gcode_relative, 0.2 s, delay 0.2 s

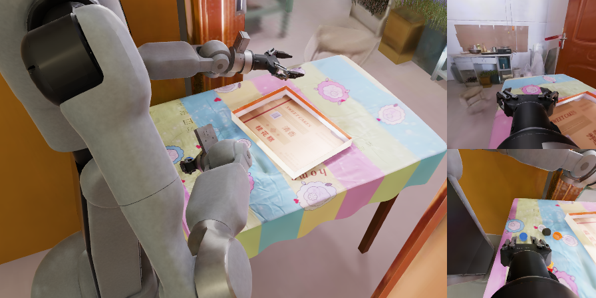R 211 42 21, -6 70 -71, 100 8 0, 46. L 662 215 102, 95 -16 -27, -17 -99 0, 102. Camera -13 -680 896, 28 61 -74, 91 -41 0

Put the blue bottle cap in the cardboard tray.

T1 G91 G1 X0.2 Y0.7 Z-0.4 A0.0 B0.0 C0.0 S16.8
